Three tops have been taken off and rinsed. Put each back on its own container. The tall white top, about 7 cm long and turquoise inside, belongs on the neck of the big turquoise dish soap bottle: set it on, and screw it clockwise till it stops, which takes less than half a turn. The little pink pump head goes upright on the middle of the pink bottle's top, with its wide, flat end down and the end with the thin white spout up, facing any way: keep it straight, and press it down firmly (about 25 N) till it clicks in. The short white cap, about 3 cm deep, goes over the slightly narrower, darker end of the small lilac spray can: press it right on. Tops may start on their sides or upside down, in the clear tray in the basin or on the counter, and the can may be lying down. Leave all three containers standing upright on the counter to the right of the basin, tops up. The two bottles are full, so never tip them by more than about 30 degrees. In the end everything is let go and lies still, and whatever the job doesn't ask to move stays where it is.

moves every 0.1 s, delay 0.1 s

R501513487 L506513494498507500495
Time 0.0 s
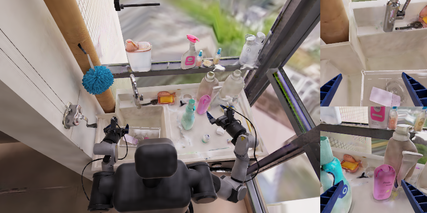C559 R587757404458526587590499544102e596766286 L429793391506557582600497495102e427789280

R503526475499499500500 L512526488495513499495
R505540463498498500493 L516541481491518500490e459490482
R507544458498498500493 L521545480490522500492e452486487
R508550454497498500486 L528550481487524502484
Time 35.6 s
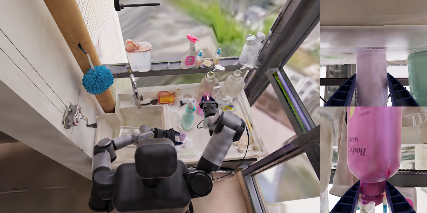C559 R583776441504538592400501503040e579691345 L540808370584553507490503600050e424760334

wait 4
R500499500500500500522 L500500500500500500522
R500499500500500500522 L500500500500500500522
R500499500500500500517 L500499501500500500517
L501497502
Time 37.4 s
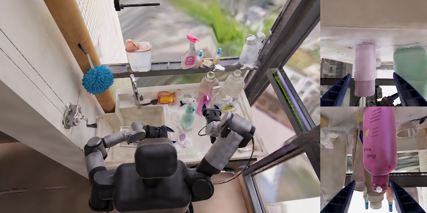C559 R588777421509549587401498511061e584681335 L524802374580559511483504598074e412753334

R527532446479513508500 L479494520501494508500e495489503
R527528445481513508500 L489497510501497505500e498497500
R526526444482512507500 L497498503
R525524447484510506500
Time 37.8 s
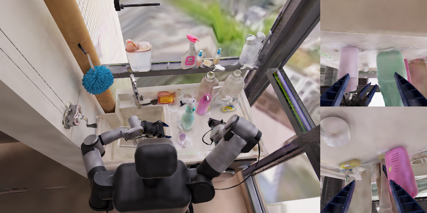C559 R598791397516573566405493530061e587676329 L517800381574565517475502597077e410748335

R524522453487508505500
R518523472491505503500
R513523491494504502500
R506514500497502501500
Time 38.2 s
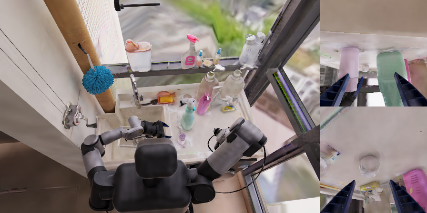C559 R606799382516584552409493540061e590676325 L517800381574565517475502597077e410748335

R502505501
hold
hold
hold
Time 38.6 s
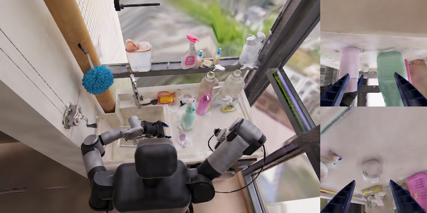C559 R607803382516585549410493542061e591679328 L517800381573566517475502597077e410748335

hold
R504513510501500500500
R508526520502499500500
R509531520
R507530516
R503518508499500500469
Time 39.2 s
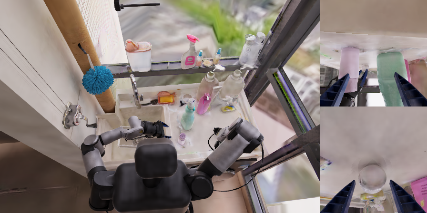C559 R610812389516584551409492541061e594687331 L517800381573566517475502597077e410749335

R501507501499500499469
R500501501500500499481
R500501500500500500481
R499501499500500500481
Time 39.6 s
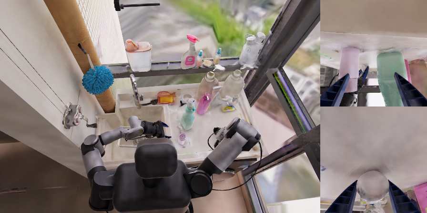C559 R611815390517584551409493542050e593691334 L517800381573566517475502597077e410749335

R499501499
hold
hold
hold
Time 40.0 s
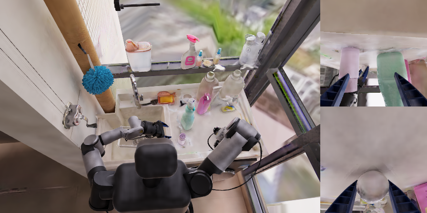C559 R611815390517584551409493542050e593690334 L517800381573566517475502597077e410749335

R499487495
R498473492
R495471494498502504490
R490477494496505509490
R476488494492508515490
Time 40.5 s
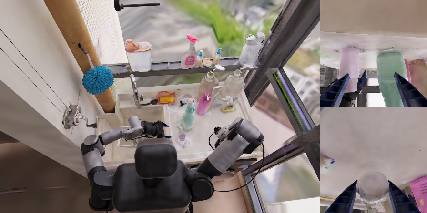C559 R609808387515586548410492543050e593684330 L517800381573566517475502597077e410749335

R463498492488510520490
R456496497486510521490
R453492500485510522490
R452484503484508522490
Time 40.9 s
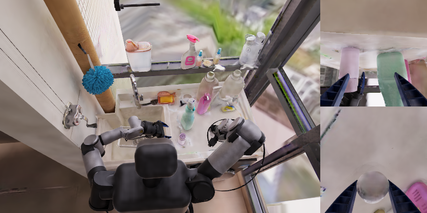C559 R595807381496595530422478558050e591680328 L517800381573566517475502597077e410749335

R454480503483508521490
R454473503483508520490
R454469500482507520490e499510509
R452465497481508521490e501511508
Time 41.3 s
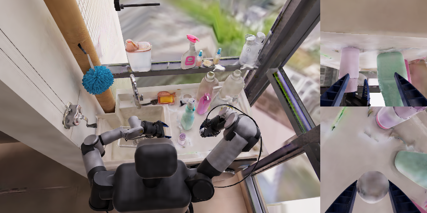C559 R572797380463593504441473576050e588681332 L517800381573566517475502597077e410749335

R451463496482509521490
R449465490481509520490
R448467485481509519490
R454480483482509517490
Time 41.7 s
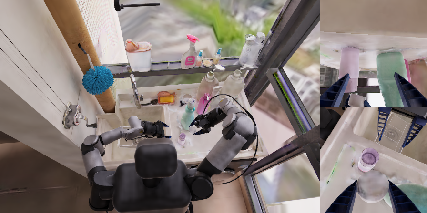C559 R550782376435575487461482590050e587685336 L517800381573566517475502597077e410749335

R460493483482509516490
R477512487487506511490e507525509
R491524493493503506490e507529509
R499517500497502503490
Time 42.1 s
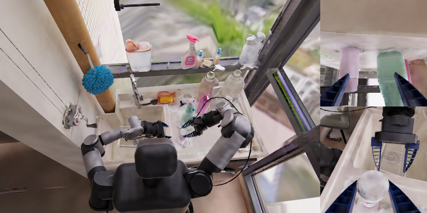C559 R536781370420557480472495596050e588691339 L517800381573566517475502597077e410749335

R501506501
R500500502
R500500502
R500500502
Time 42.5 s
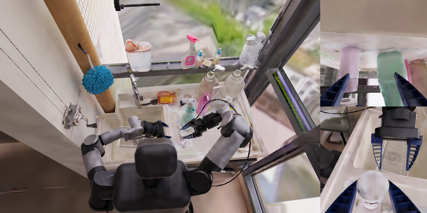C559 R536784370419555480474497596050e589695340 L517800381573566517475502597077e410749335

R500500502
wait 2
R500503501502500499490
R500506501
R500506499502500499490
R500508499
R500507499
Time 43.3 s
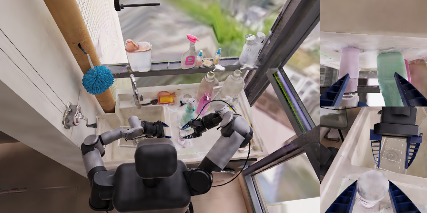C559 R536786371420557482474494596050e589696340 L517800381573566517475502597077e410749335

R500508499
R500509500
R500509499
R501509499
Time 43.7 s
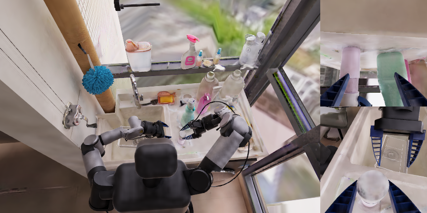C559 R536789371420557482474494596050e589697341 L517800381573566517475502597077e410749335

R501508499
R500508500
R500509500
R500509499
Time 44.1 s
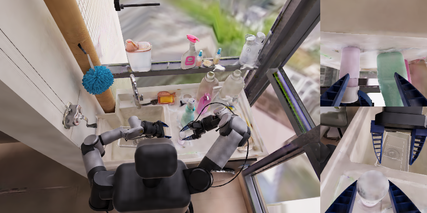C559 R536792370420557482474494596050e588700342 L517800381573566517475502597077e410749335

R501509499
R501507499
R502506498500500499490
R503506497
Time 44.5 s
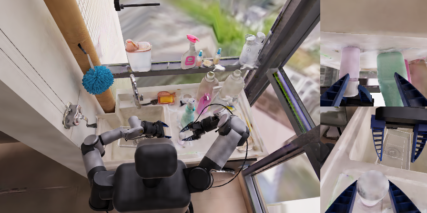C559 R536795370420557482474494596050e588702343 L517800381573566517475502597077e410749335

R504508496499500498490
R505509496
R506511495498500497490e504505498
R507512494498500497490e504505498
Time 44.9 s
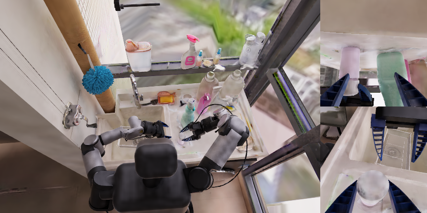C559 R536796370420557482474494596050e588702343 L517800381573566517475502597077e410749335

R507511496
R509513494499501497490
R510514493498500496490
R500500500500500500490
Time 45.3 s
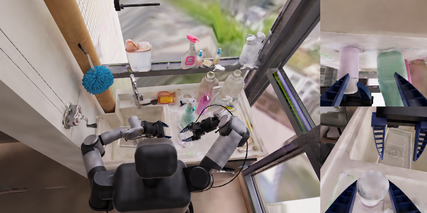C559 R536796370420557482474495596050e589703343 L517800381573566517475502597077e410749335

hold
R501501499
R502501499
R502498499
R502496499
